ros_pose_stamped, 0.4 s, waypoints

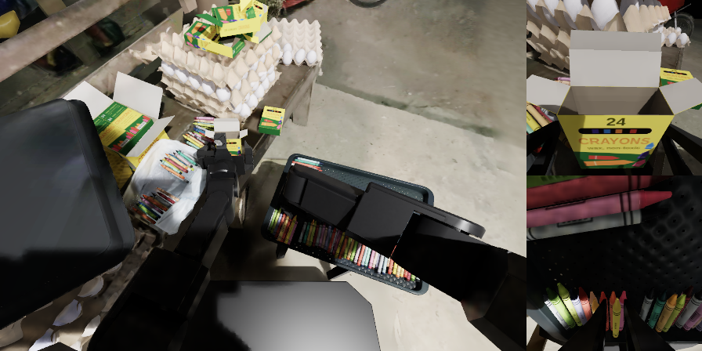R 462 -73 -56, -21 1 -98, -38 -92 7, 16. L 634 126 55, 97 4 -24, 5 -100 1, 99. Base. Camera 219 24 596, 50 0 -86, 1 -100 1
right_pose: {position: {x: 0.4622, y: -0.0734, z: -0.0564}, orientation: {x: 0.974, y: -0.199, z: -0.104, w: 0.016}}
right_gripper: {position: 0.0163}
left_pose: {position: {x: 0.6340, y: 0.1259, z: 0.0546}, orientation: {x: -0.788, y: -0.024, z: -0.615, w: 0.010}}
left_gripper: {position: 0.0990}
base: {forward: 0.0000, left: 0.0000, turn_left: 0.000}

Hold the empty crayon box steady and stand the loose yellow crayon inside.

right_pose: {position: {x: 0.4603, y: -0.0736, z: -0.0582}, orientation: {x: 0.974, y: -0.201, z: -0.101, w: 0.019}}
right_gripper: {position: 0.0109}
left_pose: {position: {x: 0.6339, y: 0.1246, z: 0.0547}, orientation: {x: -0.787, y: -0.016, z: -0.616, w: 0.011}}
left_gripper: {position: 0.0934}
base: {forward: -0.0005, left: -0.0001, turn_left: 0.001}
